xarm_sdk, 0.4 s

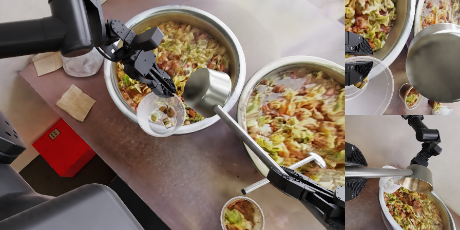R 341 -138 417, -14 90 -41, 62 -25 -75, 20. L 369 201 269, 13 -73 -67, -92 -34 19, 9. Camera 171 10 962, 21 19 -96, 67 -74 0
right.set_servo_cartesian([341.1, -138.5, 417.4, -118.9, -31.5, 24.6])
right.set_gripper_position(158)
left.set_servo_cartesian([368.6, 200.7, 268.8, 164.0, -46.1, -58.2])
left.set_gripper_position(75)

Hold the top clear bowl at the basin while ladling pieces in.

right.set_servo_cartesian([339.6, -135.8, 418.1, -117.6, -31.3, 23.8])
right.set_gripper_position(0)
left.set_servo_cartesian([359.9, 200.2, 268.6, 164.2, -45.8, -57.9])
left.set_gripper_position(0)
